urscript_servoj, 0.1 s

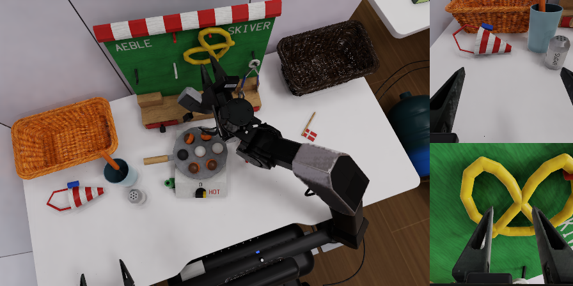R joints 38 121 -91 -35 -39 -61, 502 -78 276, 99 0 10, -8 -56 82, 36. L joints 2 3 -1 -3 1 1, 128 336 111, 100 3 -3, 2 -100 -4, 92. Camera 158 28 845, 26 -9 -96, -33 -95 0
servoj([0.6664, 2.1127, -1.5808, -0.6186, -0.6843, -1.0675]) # right
rq_move(156) # right
servoj([0.0269, 0.0487, -0.0144, -0.0541, 0.0204, 0.0154]) # left
rq_move(0) # left

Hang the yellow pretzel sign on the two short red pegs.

servoj([0.6372, 2.1038, -1.6052, -0.5739, -0.6644, -1.0806]) # right
rq_move(154) # right
